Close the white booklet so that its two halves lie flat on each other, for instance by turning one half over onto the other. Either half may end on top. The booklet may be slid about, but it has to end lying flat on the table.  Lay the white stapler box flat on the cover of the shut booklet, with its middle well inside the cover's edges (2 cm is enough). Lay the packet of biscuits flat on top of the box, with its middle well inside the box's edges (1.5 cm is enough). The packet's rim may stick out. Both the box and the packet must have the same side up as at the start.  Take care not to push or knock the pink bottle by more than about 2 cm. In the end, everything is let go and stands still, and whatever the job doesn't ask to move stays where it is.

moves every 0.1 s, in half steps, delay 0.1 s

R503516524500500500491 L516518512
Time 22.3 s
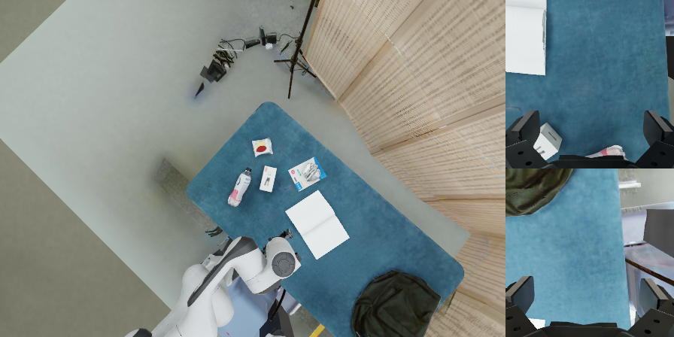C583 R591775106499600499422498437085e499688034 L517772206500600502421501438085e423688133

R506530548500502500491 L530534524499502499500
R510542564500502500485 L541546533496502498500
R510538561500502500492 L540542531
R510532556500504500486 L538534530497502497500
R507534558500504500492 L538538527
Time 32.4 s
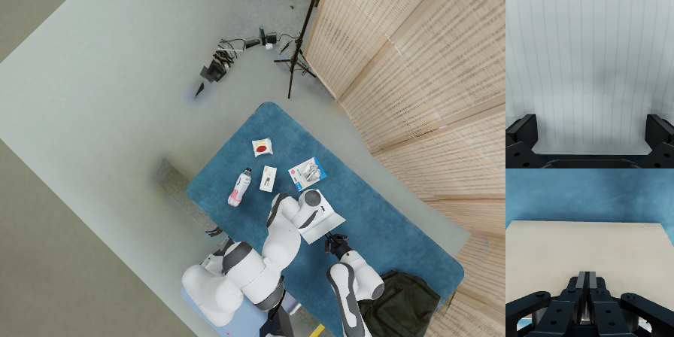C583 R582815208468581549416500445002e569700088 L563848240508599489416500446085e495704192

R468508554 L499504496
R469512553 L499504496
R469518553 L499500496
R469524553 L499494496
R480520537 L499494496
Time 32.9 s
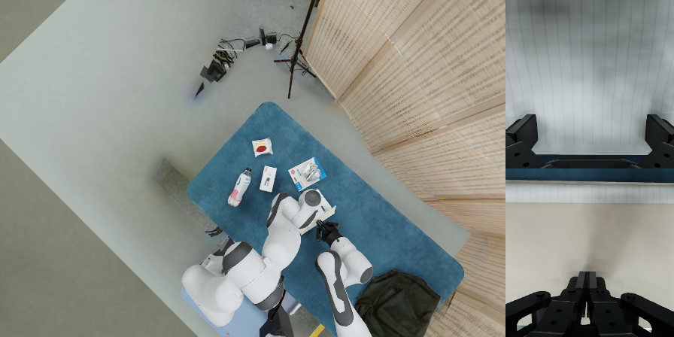C583 R574817220467581549416500445002e569705096 L563848240508599489416500446085e495704192

R488516525 L497464500
R495512515497500497499 L493438504
R494510514 L490444504
R488514516496500498499 L486448508
R492514515494500497499 L485452514
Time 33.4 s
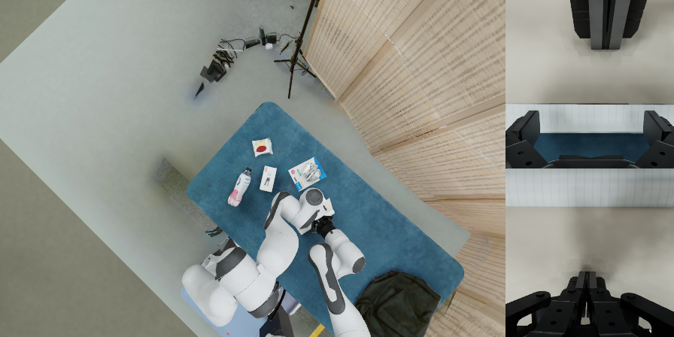C583 R569822227469582548416500445002e567710104 L562837241508599488416500446085e490699188

R494518517494498497499 L485436516
R486522521493500495499 L478432526
R491528519492500494499 L472444534
R491524517492500494499 L473458536
R491528519490500495499 L460474531501512501500
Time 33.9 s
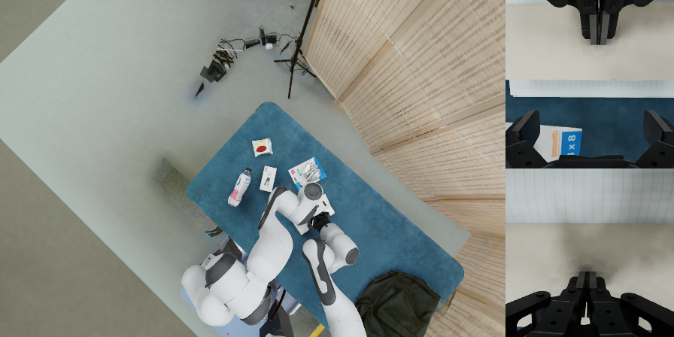C583 R566828231472586542416500445002e563713110 L558824248508599488416500446085e484694186

R494536517488500492499 L449492525504524502500
R494540517488500492499 L438502530504526502500
R491536517490500493499 L441496533504526502500
R498526510492500494499 L445492532504526502500
R501520507493500495499 L442494529506526503500
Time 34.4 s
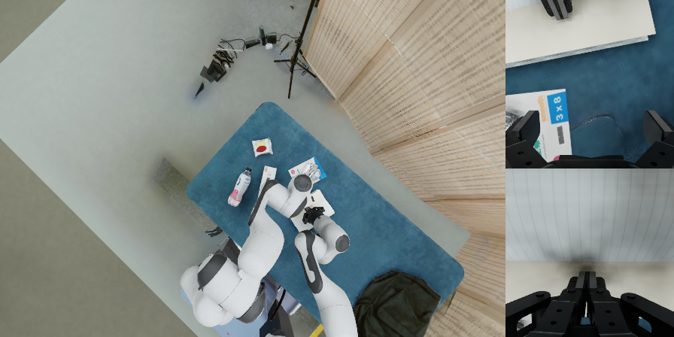C583 R564837234477591535417500445002e558718118 L546822255505599490407501463085e480693187

R498516504 L441496530506526503500
R500514503496500498499 L441494530506526500500
R501508501 L444494530506526500500
R500504503 L441496530506524500500
R499502501 L444498530504526502500
